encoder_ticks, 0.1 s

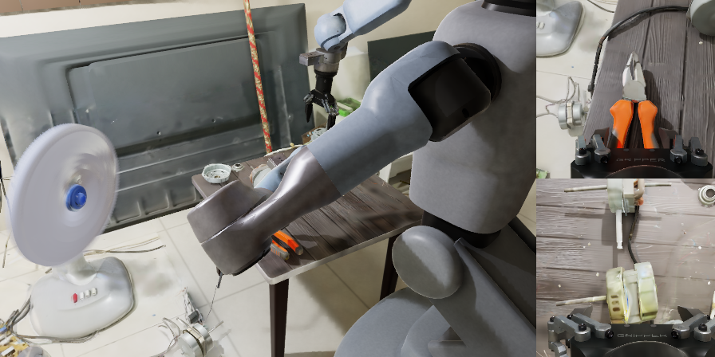R joints -128 -68 60 69 69 -20 -48, 575 -205 572, 0 10 -100, 99 -16 -2, 103. L joints 23 -41 47 -113 -103 18 -65, 409 146 437, 44 -3 -90, -6 -100 0, 64. Camera -285 779 1196, 63 -57 -53, -67 -74 0
589,1277,2729,2836,2828,1815,1504,103,2306,1583,2579,758,875,2255,1305,64

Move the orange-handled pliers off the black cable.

589,1277,2729,2836,2828,1815,1504,103,2312,1577,2584,770,886,2249,1313,29
